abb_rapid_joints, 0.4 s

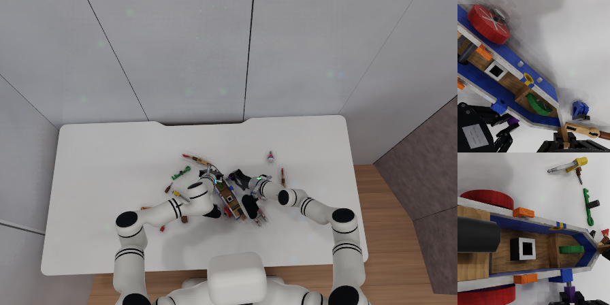R joints 53 104 21 47 -56 7 -129, 450 -5 27, 46 55 -70, 61 38 69, 12. L joints -58 -105 -41 -69 -31 58 -60, 459 69 67, 49 -11 -86, 22 97 1, 12. Camera 68 22 1350, 34 -1 -94, -3 -100 0
T_ROB_R: MoveAbsJ [52.9,103.9,20.9,46.6,-56.4,6.5,-129.2], vmax, fine, tool0;
T_ROB_R: g_MoveTo 12.2;
T_ROB_L: MoveAbsJ [-57.7,-105.3,-41.1,-68.9,-30.6,57.6,-60.3], vmax, fine, tool0;
T_ROB_L: g_MoveTo 11.8;

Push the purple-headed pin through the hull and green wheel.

T_ROB_R: MoveAbsJ [54.0,103.9,18.3,47.2,-56.2,4.4,-126.9], vmax, fine, tool0;
T_ROB_R: g_MoveTo 0.0;
T_ROB_L: MoveAbsJ [-57.7,-105.3,-41.1,-68.9,-30.6,57.7,-60.3], vmax, fine, tool0;
T_ROB_L: g_MoveTo 0.0;
